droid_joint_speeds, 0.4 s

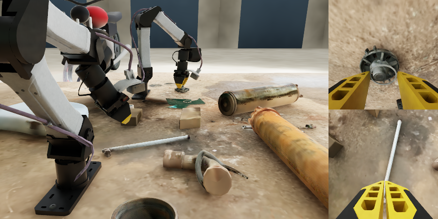R joints 87 51 32 -46 23 43, 72 -230 90, 40 39 -83, 64 -77 -5, 0. L joints 28 89 51 -56 1 42, 203 538 35, -5 -5 -100, -23 -97 6, 46. Camera 251 -934 330, -9 95 -28, 100 10 0

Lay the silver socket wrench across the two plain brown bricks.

[0.14, 0.35, -0.16, 0.22, 0.19, 0.47, 0.62, -0.01, -0.11, 0.00, 0.01, -0.01, 0.00, 0.59]
